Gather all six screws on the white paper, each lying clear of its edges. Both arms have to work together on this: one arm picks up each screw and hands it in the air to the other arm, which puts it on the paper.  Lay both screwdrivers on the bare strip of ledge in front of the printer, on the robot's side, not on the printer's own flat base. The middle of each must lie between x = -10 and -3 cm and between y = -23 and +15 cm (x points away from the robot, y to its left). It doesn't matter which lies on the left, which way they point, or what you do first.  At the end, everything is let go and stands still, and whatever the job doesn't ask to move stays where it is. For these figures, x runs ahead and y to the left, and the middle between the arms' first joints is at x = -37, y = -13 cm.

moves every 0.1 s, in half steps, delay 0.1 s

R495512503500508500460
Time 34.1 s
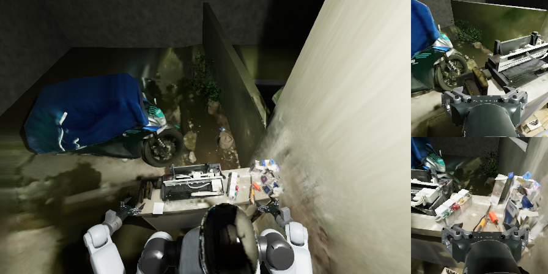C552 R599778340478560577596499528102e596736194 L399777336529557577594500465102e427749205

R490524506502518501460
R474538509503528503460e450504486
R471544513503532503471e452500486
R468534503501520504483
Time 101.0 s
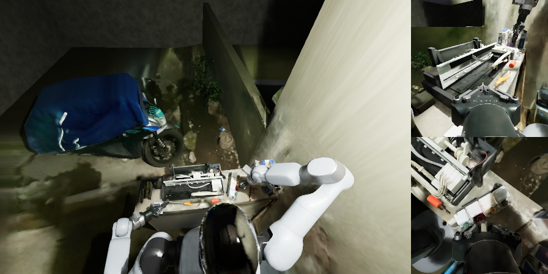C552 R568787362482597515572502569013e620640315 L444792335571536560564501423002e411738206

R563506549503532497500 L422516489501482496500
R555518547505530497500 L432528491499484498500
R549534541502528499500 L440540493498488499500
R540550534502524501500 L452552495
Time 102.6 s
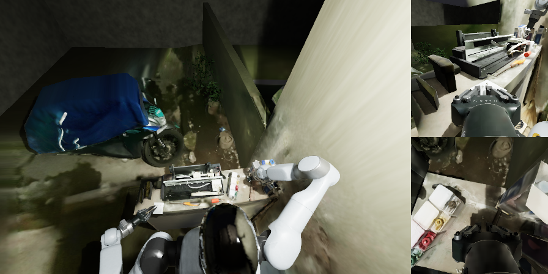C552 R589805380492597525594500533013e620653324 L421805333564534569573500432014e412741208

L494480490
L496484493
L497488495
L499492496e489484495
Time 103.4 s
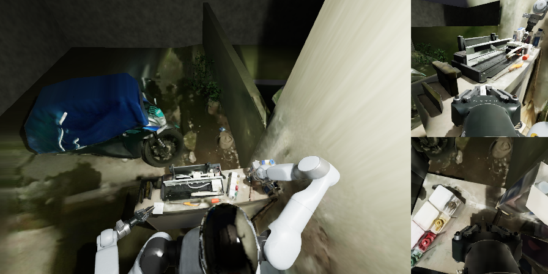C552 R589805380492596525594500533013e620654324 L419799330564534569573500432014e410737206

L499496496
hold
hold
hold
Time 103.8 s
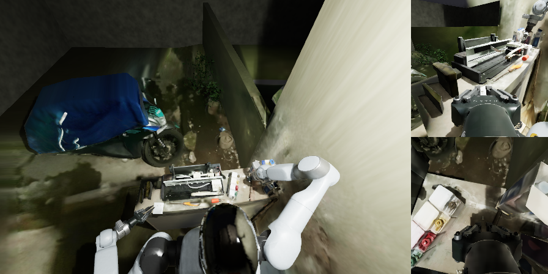C552 R589805380492596525594500533013e620654324 L419798330564534569573500432014e410736205

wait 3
R499508504500502500500
R498514508500504500500
R496512505
R496510505
R499510504
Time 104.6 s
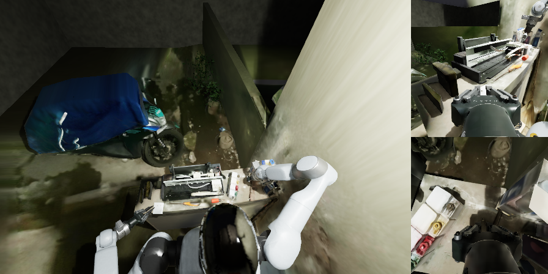C552 R589807381492596525595500531013e620656325 L419798330564534569573500432014e410736205

R499510502
R498510501
R497508503
R498506501
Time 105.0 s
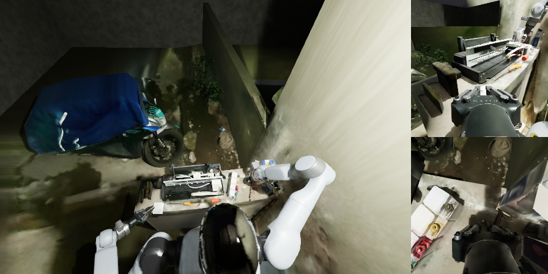C552 R589809382492596525595500531013e620657326 L419798330564534569573500432014e410736205

R498504501
R498506501498500499495
R498506501498500499495
R498504499500500500495
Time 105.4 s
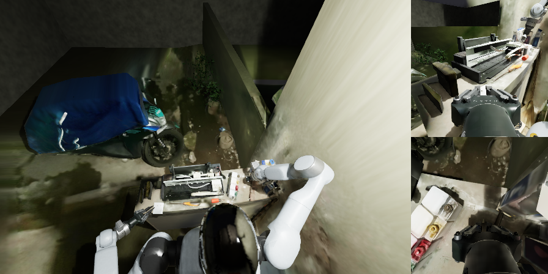C552 R588810382492597525595500531011e619658327 L419798330564534569573500432014e410736205

R501504498500500500495
R501502496500500500495
R501502496
R501502496
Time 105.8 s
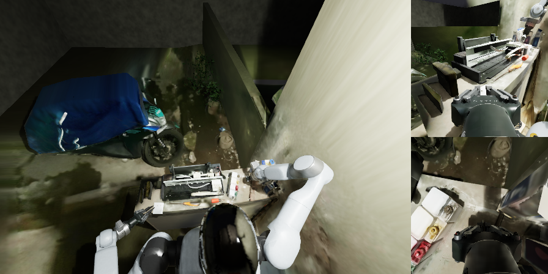C552 R588810383492596525595500530004e619658327 L419798330564534569573500432014e410736205

R501502496
R501502496498498499507
R501502496
R501502496
R501502496
R501502496
R501502496
R501502496
R502494494
R502486492
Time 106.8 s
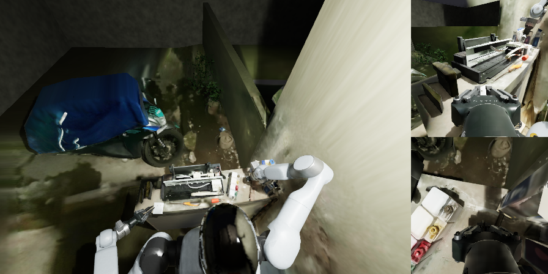C552 R588810383492596525595500531004e619658327 L419798330564534569573500432014e410736205

R494466486500496500500
R486450484500492500500
R477440477500486500500 L510498503500502500500
R473438472500482500500 L520496503500506500500
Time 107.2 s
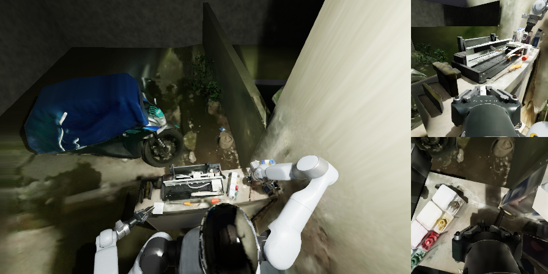C552 R587803379492597523594500535004e619652324 L419798330564534568573500432014e410736205

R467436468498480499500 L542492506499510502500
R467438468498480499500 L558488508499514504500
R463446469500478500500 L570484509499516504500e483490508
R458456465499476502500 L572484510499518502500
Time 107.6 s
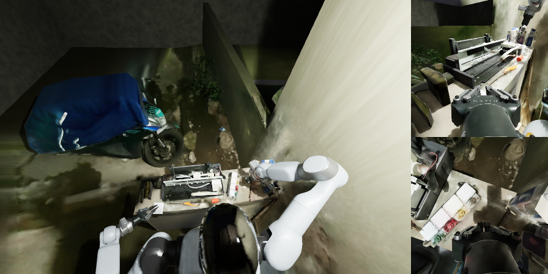C552 R581792373489597521588500548004e619643318 L428796331568536564568500427014e408736206

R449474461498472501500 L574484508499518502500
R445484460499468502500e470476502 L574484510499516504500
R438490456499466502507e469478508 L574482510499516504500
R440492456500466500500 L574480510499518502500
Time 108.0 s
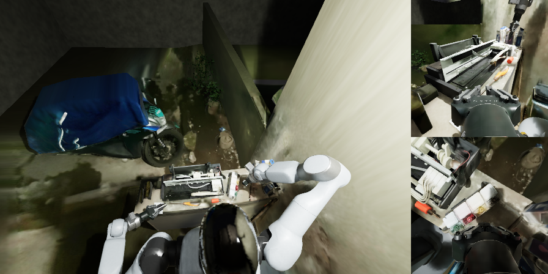C552 R571788365484597517576501565001e616638316 L442794332574538555559500419014e405735208

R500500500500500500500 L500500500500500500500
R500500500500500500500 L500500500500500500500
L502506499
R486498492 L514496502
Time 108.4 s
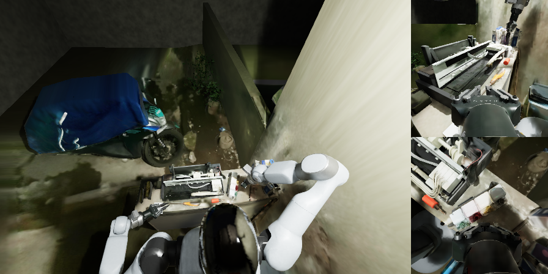C552 R568788362484597515571501571000e613637317 L446792333576538552556500417014e404734209

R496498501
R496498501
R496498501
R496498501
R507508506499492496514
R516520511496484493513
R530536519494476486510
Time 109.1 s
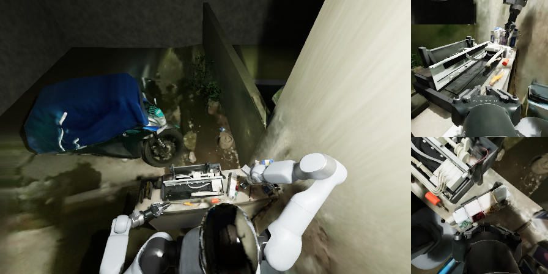C552 R568789361484598513567501575007e612637319 L447792333577538551555500417014e404735210

R539544525492472483500
R528530518495482488500
R524526517496486491500
R521528512494484492500e465516530
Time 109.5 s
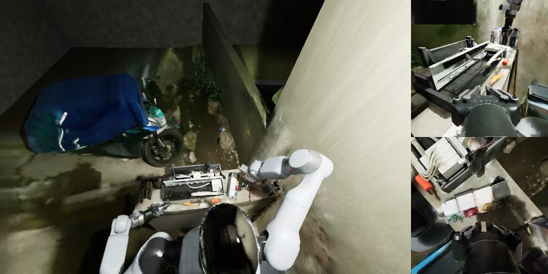C552 R573795364491599508555499584012e606640325 L447792333577538551555500417014e404735210

R521530512494486492500e465518530
R519524514496490493500
R514516510497492495500
R512512508499494496500
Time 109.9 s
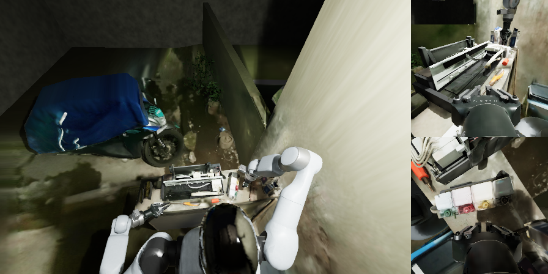C552 R576801366495600502545500589012e600644331 L447792333577538551555500417014e404735210

R510512507499494496500
R511512505499494498500
R509510507499496498500
R511510505499496496500
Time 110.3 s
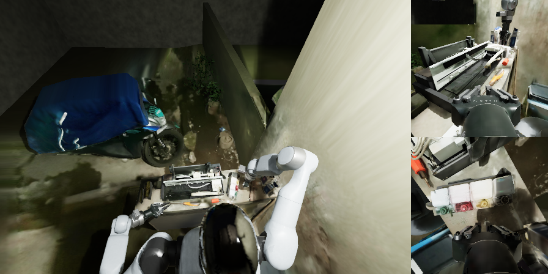C552 R578803367497600501541500591012e598646333 L447792333577538551555500417014e404735210

R509510505499494496500
R507506504e508510502
R505502504e513508499
hold
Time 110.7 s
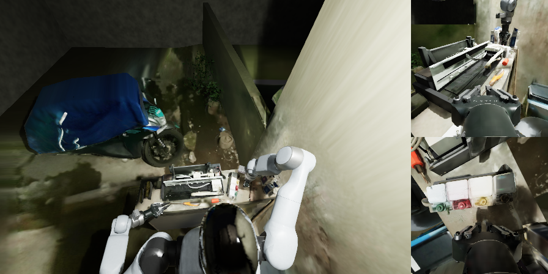C552 R579804367500600500539500592012e597647334 L447792333577538551555500417014e404735210

hold
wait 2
R499508504500504500500
R498516506500508500500
R498516506500508500500
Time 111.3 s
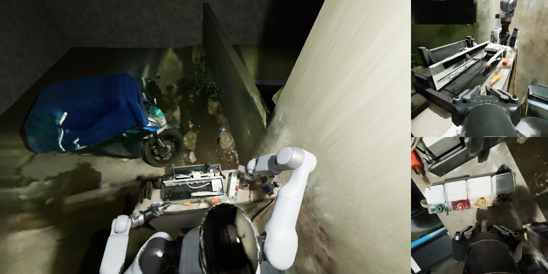C552 R579805368500600500540500591012e598648334 L447792333577538551555500417014e404735210

R499512504
R499510502
R500510500
R499510502
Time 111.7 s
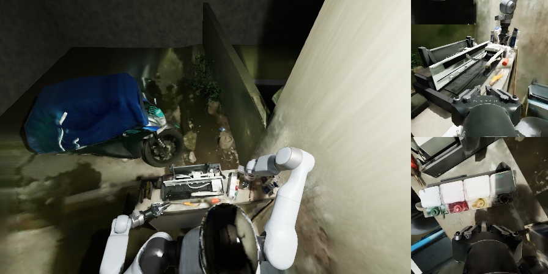C552 R579808368500600500543500590012e598651335 L447792333577538551555500417014e404735210

R499510502
R499506502
R498504501
R499502504
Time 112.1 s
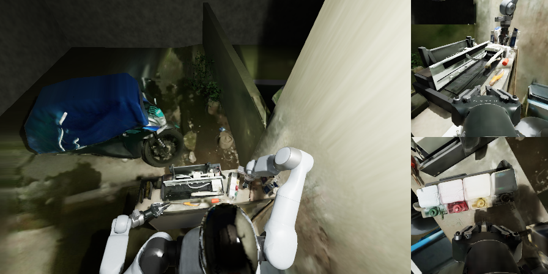C552 R579810368500600500543500590012e598652336 L447792333577538551555500417014e404735210

hold
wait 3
R498502499500500500495
R498506499500500500495
R498504499500500500495
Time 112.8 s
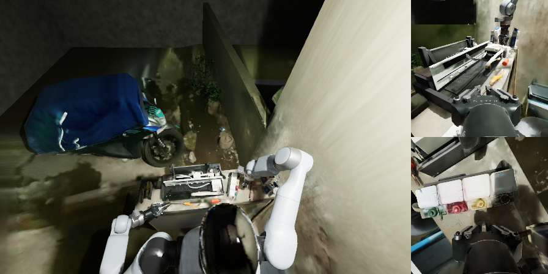C552 R579810368500600500543500590009e598652336 L447792333577538551555500417014e404735210

R500504500500500500495
R502502501500498500495
R501502502
hold
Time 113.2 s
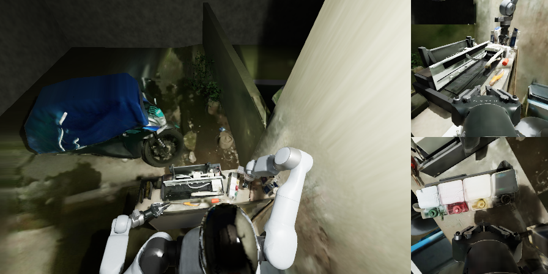C552 R579810368499600500543500590004e598652336 L447792333577538551555500417014e404735210

hold
R502502501500500500507
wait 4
R501494498
R501486498
R493462494500498500500
R488444490499496502500
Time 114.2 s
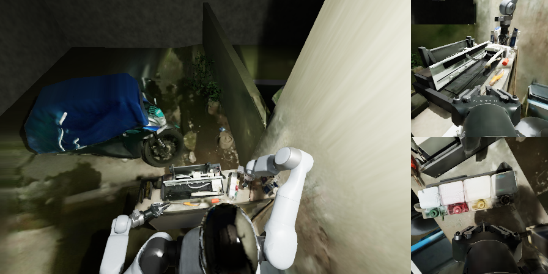C552 R578808368499600500542501591004e598650335 L447792333577538551555500417014e404735210

R481434486501492504500
R478432483501490504500
R473434478498490506500
R471436479498490506500
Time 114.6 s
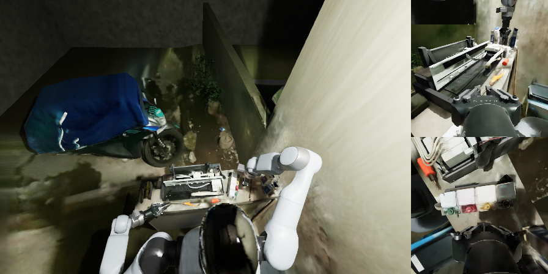C552 R575798366497600500538501593004e599642330 L447792333577538551555500417014e404735210

R459452474500486506500 L510498503500502500500
R448468469502482509500 L518496503500504500500
R442482457499480510500 L540490505499510502500
R440488456499480512500 L558486508499514504500
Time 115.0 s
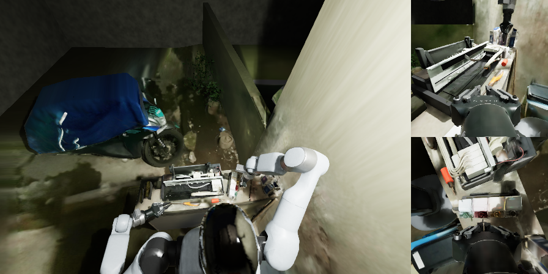C552 R567788361492600499529503596004e598635325 L449792333577538550554500416014e404735210

R438490456499478512500 L570480509499516502500
R438490456501478513500 L573480508499518502500
R435492459501480511500 L571482507499518504500
R434494461501480511500 L570482509501518504500
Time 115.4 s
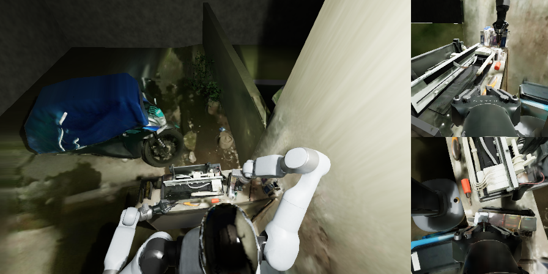C552 R554786352483598497512505599004e598634324 L463789335582541540544500410014e399736217

R431500472502482509500e499514512 L573482508499518502500
R430508476500484508500e498522520 L573482508499516502500
R426510481500486508500 L571482507499516502500e492522550
R427510486502486509500 L571480507499518502500
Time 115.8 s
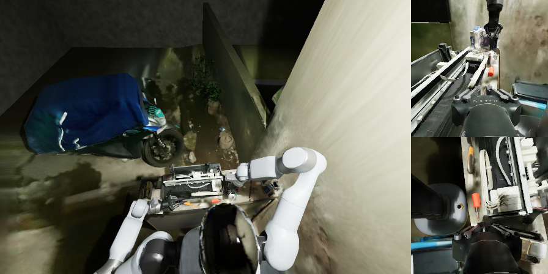C552 R540787347477597495500505600004e597636326 L477786337585543530534500406014e396739227

R425508487502486509500 L571482507499518504500
R427510488502486509500e491532526 L571486507499516504500
R429510488502486507500e497536526 L566496508499512502500
R437508488502488507500 L558506508500508500500
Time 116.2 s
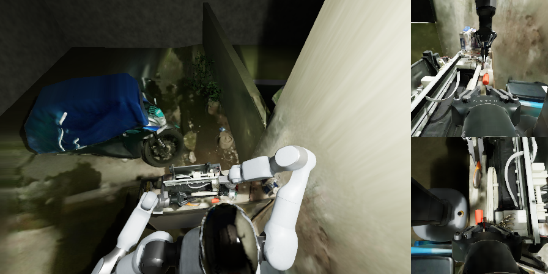C552 R527788345472596494491503600004e593640331 L490783338587545521524500403014e395743238

R452504493502492507500 L542508506
R464504494501494504500 L529514506
R468504495501494502500e506528514 L525516507
R470504496501494502500e513532514 L524516505
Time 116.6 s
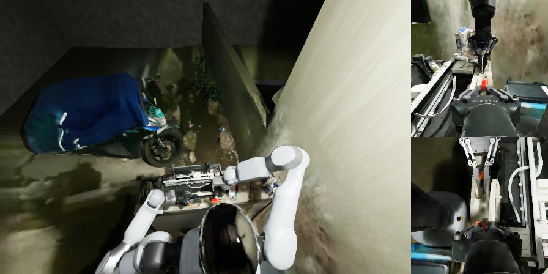C552 R516790343469595494484501599004e591645335 L500785340587545518520500402014e398748244

R474502497499496504500 L519512505
R480502498501496502500 L513510504
R486502498 L512508503
R487500496499496502500e515520506 L509508505
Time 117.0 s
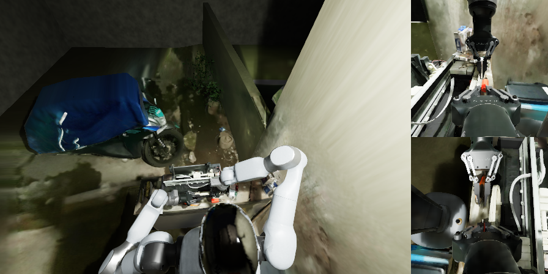C552 R512791342467594493482501598004e592649337 L503786340587545518520500402014e400750245

R489500495e519524505 L507506504
R488500499 L507508504
R488500499501498502500 L508508502
R490500499 L506506502
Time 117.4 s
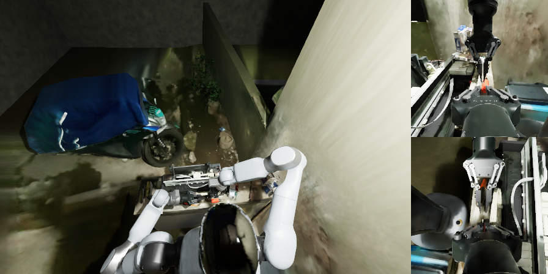C552 R510791342466594492480501598004e594652338 L505788341587545518520500402014e401751246

R494500498 L502504501
Re506508502
Re508508502
hold
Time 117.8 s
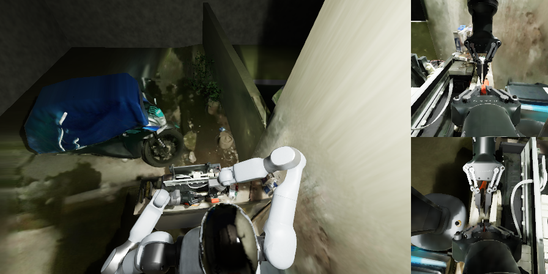C552 R508791342466594493479500598004e594653338 L506788341587545518520500402014e401752246

hold
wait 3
L504504501
L508508502
L508506502
